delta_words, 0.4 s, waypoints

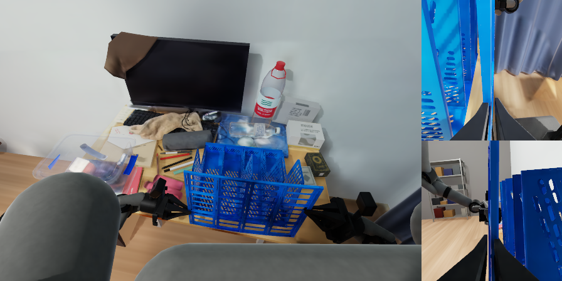R 254 512 246, -95 -27 17, 15 9 98, 6. L -69 593 284, 98 15 -14, -13 -8 -99, 6. Base. Camera 708, 0 72 70, 100 0 0

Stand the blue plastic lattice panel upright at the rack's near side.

R right 1 down 11 away 6 tipaway 0 close 6 L right 1 down 10 away 7 tipaway 0 close 6 B500500500
